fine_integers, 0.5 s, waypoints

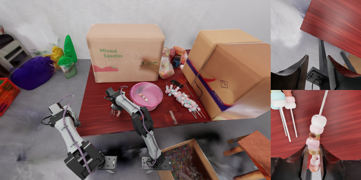R 366 96 89, 38 -4 -92, -15 -99 -1, 22. L 184 368 164, 35 23 -91, 56 -83 1, 38. Camera -104 -23 889, 65 -1 -76, 1 -100 2
36631,9624,8905,30576,-2308,6083,2175,18450,36829,16368,-28246,-8747,-6216,3788

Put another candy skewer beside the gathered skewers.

40218,11647,6505,30722,543,6734,1840,18434,36808,16357,-28224,-8706,-6157,3808
